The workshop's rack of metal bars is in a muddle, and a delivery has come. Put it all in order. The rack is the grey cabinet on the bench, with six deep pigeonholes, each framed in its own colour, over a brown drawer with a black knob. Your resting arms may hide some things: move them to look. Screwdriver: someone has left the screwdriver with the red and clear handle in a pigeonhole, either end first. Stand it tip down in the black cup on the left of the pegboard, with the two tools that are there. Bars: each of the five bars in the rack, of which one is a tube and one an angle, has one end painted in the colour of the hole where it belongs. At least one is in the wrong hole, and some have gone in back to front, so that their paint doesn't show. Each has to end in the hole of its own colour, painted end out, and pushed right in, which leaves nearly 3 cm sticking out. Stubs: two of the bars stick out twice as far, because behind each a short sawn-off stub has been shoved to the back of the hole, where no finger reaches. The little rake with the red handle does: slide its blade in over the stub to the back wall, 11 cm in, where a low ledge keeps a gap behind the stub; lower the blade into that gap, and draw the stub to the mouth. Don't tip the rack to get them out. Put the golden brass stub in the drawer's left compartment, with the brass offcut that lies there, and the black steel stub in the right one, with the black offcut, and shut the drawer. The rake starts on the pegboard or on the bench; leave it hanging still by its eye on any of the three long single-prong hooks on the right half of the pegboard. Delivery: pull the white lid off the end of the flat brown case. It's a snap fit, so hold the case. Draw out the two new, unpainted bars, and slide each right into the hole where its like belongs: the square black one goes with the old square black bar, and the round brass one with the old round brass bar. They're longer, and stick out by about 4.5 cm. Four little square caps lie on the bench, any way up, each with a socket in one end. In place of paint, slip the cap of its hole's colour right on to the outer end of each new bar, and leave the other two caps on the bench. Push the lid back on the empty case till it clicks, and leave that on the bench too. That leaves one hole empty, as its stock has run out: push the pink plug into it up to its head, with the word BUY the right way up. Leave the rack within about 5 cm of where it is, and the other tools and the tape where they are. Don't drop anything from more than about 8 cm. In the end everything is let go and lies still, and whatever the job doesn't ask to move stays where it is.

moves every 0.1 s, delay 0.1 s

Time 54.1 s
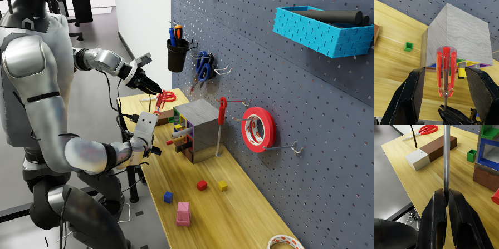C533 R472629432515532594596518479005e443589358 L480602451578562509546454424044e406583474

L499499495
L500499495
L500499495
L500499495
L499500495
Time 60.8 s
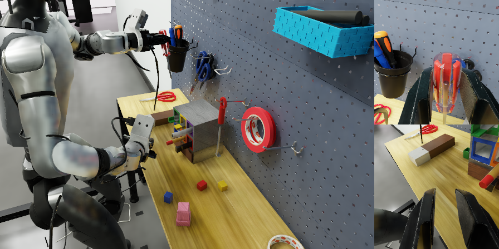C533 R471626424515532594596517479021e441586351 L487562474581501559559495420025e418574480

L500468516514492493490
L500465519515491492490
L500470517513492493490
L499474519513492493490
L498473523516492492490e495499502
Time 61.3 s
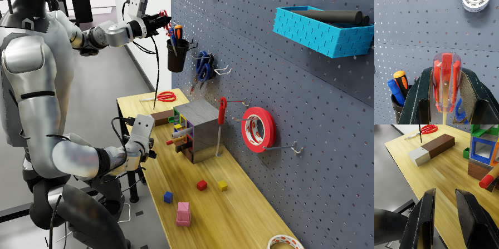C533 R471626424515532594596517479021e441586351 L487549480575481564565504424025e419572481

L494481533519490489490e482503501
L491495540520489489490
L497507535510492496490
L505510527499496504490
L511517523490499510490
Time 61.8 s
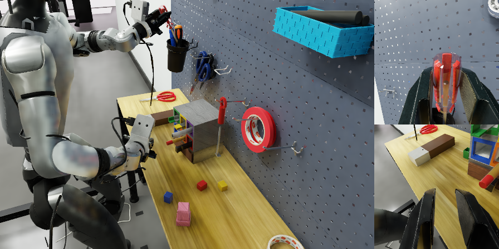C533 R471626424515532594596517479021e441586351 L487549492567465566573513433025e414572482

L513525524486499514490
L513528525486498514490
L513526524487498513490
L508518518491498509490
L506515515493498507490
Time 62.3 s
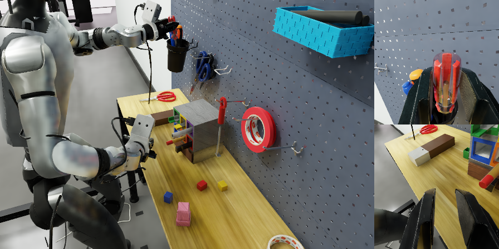C533 R471626424515532594596517479021e441586351 L493561500571493570570514430025e416571482

L505513514493498506490
L505512514493498506490
L503508511496499504490
L501506509497499502490
L501504508498498501490
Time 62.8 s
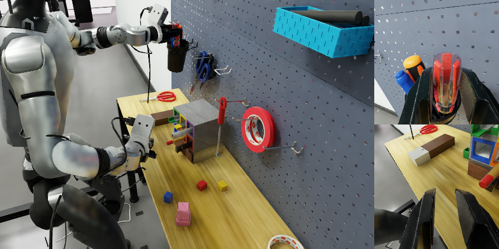C533 R471626424515532594596517479021e441586351 L495567503572504569568515428025e417571482

L501505508498498501490
L501505507498498501490
L501505507498499501490
L501505507498499501490
L501503507
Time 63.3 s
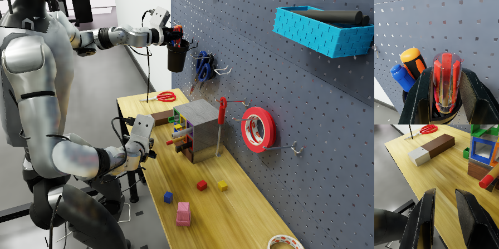C533 R471626424515532594596517479021e441586351 L496571505571509570568515428025e418571482

L500500505
L500498504
L499497504
L499497504
L499497504
L499497504
L499497504
L499497504
L499497504
L499497503
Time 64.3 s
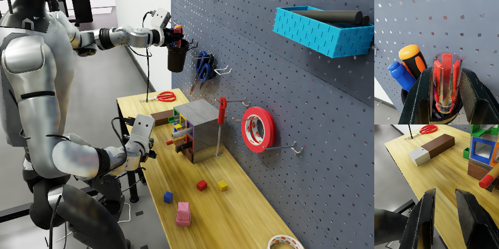C533 R471626424515532594596517479021e441586351 L496572506571510570568515428025e418572482

L499497502
L499497502
L499497502
L499497501
L499498501
L499498501
L500498501
L499498501
L499498501
L499498501
L499498501
R508502499500508502500 L499498501500499500514
R516504499501515504500 L500498501500499500514
R521505499501519505500 L489498490500500500510
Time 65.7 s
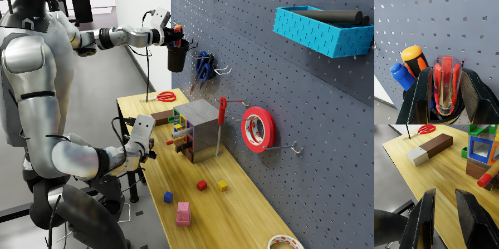C533 R473627424522532592594519471021e440586352 L496571506570509571569514429037e417572482

R521505498501519505500 L479498479
R516505497500514504500 L479497477
R517505497500515504500 L489496485
R520505498500518505500 L496498495
R522506498500521506505 L498501499
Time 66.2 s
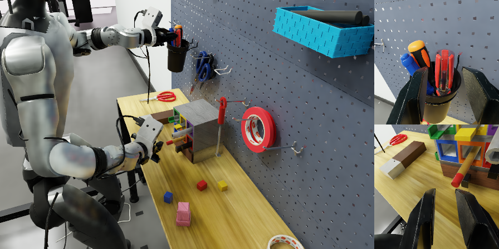C533 R481628424542533584582525449021e438589354 L490569500571508570569514429038e413572482

R523507497500521506505 L499503500
R515506497500514504500 L499503500
R513505497500513503500 L499503500
R513504497500512503500 L499503500
R513504498500513503500 L499503500
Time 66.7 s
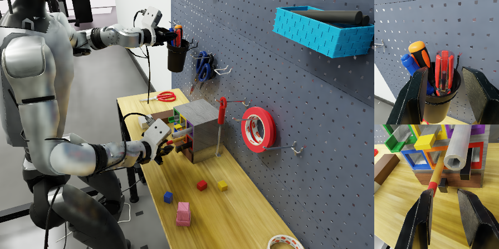C533 R489630423560536572565530431025e436591358 L490569500571508570569514429038e413572482

R508504499500508502500 L499503500
R507502500500507502500 L499503501
R508501500500506502500 L500502501
R509501501500507502500 L500502500
R509501501500507501500
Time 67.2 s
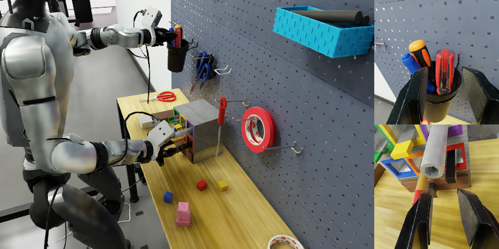C533 R493632422567539563555532423025e436592361 L489569500570508570569514429038e413572482

R509502501500508501500
R507500501501506501500
R504499501
R502498503
R501498503
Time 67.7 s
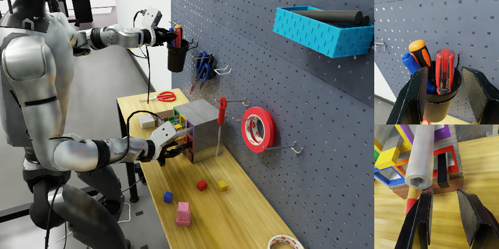C533 R495633421571540558548533419025e436593364 L489569500571509570569514429038e413572482

R501498503
R501497503
R500497504
R500497504
R500497504
R500497504
R500497504
R500497503
R500498503
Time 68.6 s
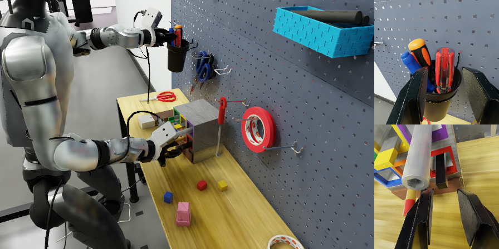C533 R496633421571540558548533418026e436593365 L489570500570509570569514429038e413572482

R500499502
R500499502
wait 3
R508504509
R517509516
R516511512
R511512502
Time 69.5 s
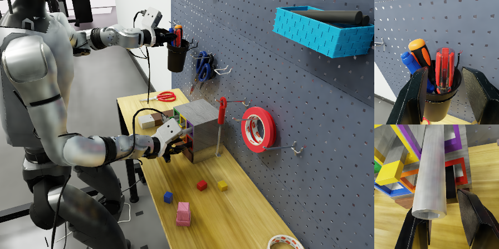C533 R500633427571538559549534419026e439593368 L489570500570509570569514429038e413572482

R504507499
R502503499
hold
hold
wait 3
R500500499501500500475 L498501490496507501500
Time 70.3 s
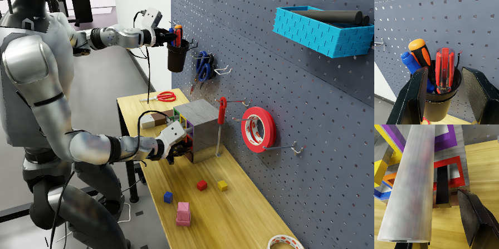C533 R501635426571539558548533419026e441593371 L489570500570509570569514429038e412571482

R500500499500500500475 L496502480492514501500
R496499497500500500487 L495501472489519501500
R491497494500501500486 L496498469488520499500
R479496489500500500486 L497497472490518499500
R470496485 L498497476491516499500
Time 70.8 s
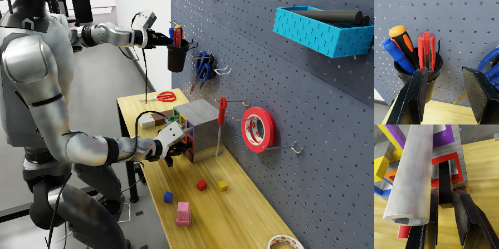C533 R498635424572539557547534418015e438593368 L487572490584520550550505414038e405569483

R464495484 L498497479492514499500
R475495492 L498497486495509500500
R476495492 L498497486495509500500
R472495487 L498499484494511500500
R465494483 L496501481492513501500
